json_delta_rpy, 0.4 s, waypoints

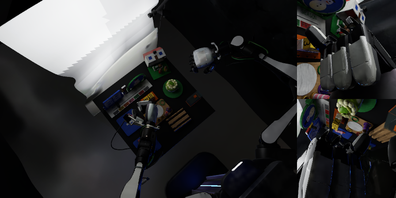R 407 -290 161, -43 44 -79, -71 -70 0, 25, tips 40 97 67, 43 46 72, 23 74 5, 38 72 -9, 49 71 -26. L 500 75 114, 56 4 -83, 30 -94 16, 22, tips 34 -97 74, 34 -47 75, 17 -76 7, 31 -76 -4, 42 -79 -24. Camera 215 248 1392, 21 -19 -96, -68 -74 0

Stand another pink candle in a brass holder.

{"right": {"position": {"x": -0.1, "y": 0.1, "z": 0.0}, "rotation": {"roll": 0.0, "pitch": 0.0, "yaw": 0.1}, "grip": 0.30, "thumb": {"thumb_x": 0.0, "thumb_y": -0.5, "thumb_z": -0.1}, "index": {"index_x": 0.0, "index_y": 0.1, "index_z": 0.0}}, "left": {"position": {"x": -16.2, "y": 31.3, "z": -83.3}, "rotation": {"roll": 5.9, "pitch": 10.6, "yaw": 7.6}, "grip": 0.28, "thumb": {"thumb_x": 0.0, "thumb_y": 0.2, "thumb_z": 0.0}, "index": {"index_x": 0.0, "index_y": -0.6, "index_z": -0.2}}}
